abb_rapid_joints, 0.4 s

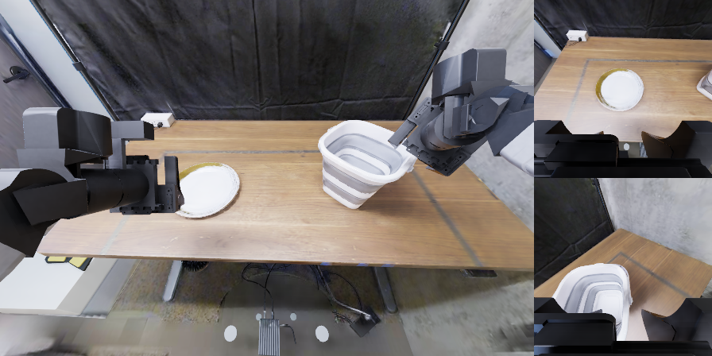R joints 1 98 99 -44 29 38, 447 -301 248, 65 -47 -60, -69 -70 -19, 74. L joints 1 74 72 -42 0 0, 336 255 213, 72 0 -69, 2 -100 1, 74. Camera 100 25 544, 68 3 -73, 2 -100 -2
T_ROB_R: MoveAbsJ [0.9,97.5,98.6,-44.4,28.9,38.0], vmax, fine, tool0;
T_ROB_R: g_MoveTo 73.7;
T_ROB_L: MoveAbsJ [0.9,73.6,71.8,-42.3,0.5,-0.3], vmax, fine, tool0;
T_ROB_L: g_MoveTo 73.9;

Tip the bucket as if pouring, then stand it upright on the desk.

T_ROB_R: MoveAbsJ [1.3,99.0,98.8,-45.7,29.4,38.5], vmax, fine, tool0;
